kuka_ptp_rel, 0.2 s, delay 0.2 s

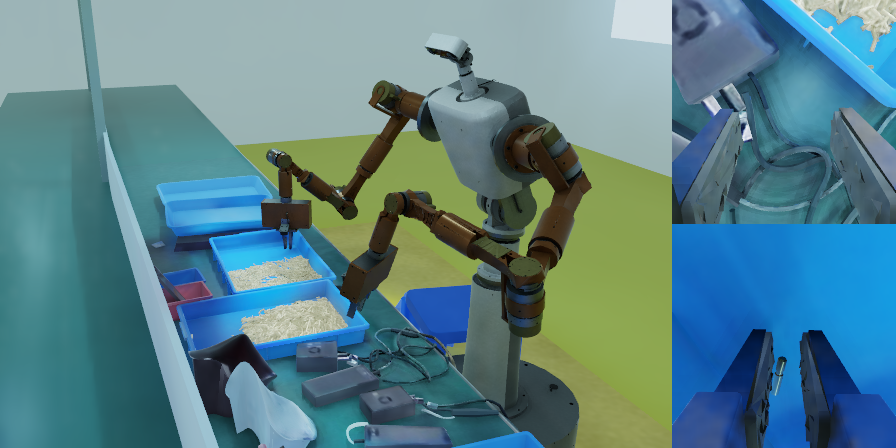R joints 141 -76 -77 -101 17 131 -51, 405 -385 18, -1 1 -100, 87 -50 -2, 8. L joints 10 38 -31 -119 -68 80 -27, 450 317 132, 20 -25 -95, -77 -64 1, 30. Camera 976 1612 848, -33 -88 -34, -94 35 0

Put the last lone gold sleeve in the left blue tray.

R: PTP_REL {A1 0.06, A2 0.15, A3 0.11, A4 0.06, A5 0.09, A6 0.09, A7 -0.09}
R: GRIP(8.0)
L: GRIP(30.1)
